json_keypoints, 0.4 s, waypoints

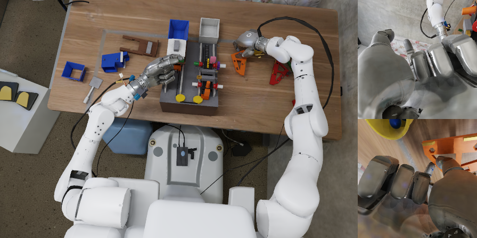R 668 -207 41, 5 -8 -100, -91 -42 -1, 6, tips -55 -153 232, -53 -165 231, -29 -143 139, -8 -144 134, 11 -149 126. L 463 73 322, -3 -85 53, 61 -43 -66, 23, tips -63 150 220, -62 182 221, -33 153 124, -12 156 120, 8 161 112. Camera 107 43 1037, 20 2 -98, 8 -100 0
{"right": {"points": [662.5, -197.3, 160.1, 680.2, -201.2, 40.8, 656.6, -212.1, 40.4], "thumb": [-54.8, -152.7, 231.5], "index": [-53.0, -164.7, 231.2], "middle": [-29.1, -142.9, 139.1], "ring": [-8.3, -143.5, 134.2], "little": [11.3, -148.9, 126.0]}, "left": {"points": [466.4, 174.6, 258.5, 476.4, 63.5, 307.8, 449.7, 82.3, 336.5], "thumb": [-63.0, 150.1, 219.5], "index": [-61.8, 182.3, 220.7], "middle": [-32.9, 153.4, 123.6], "ring": [-11.7, 155.8, 120.0], "little": [8.2, 161.3, 112.3]}}

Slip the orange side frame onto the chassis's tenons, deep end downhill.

{"right": {"points": [662.4, -197.5, 160.1, 677.5, -202.5, 40.7, 659.3, -210.8, 40.5], "thumb": [-55.0, -152.3, 231.7], "index": [-53.0, -164.9, 231.4]}, "left": {"points": [429.5, 199.3, 326.8, 422.3, 80.3, 353.3, 385.9, 96.3, 375.9], "thumb": [-63.0, 150.2, 219.5], "index": [-61.6, 181.8, 220.6], "ring": [-11.7, 156.0, 119.8]}}
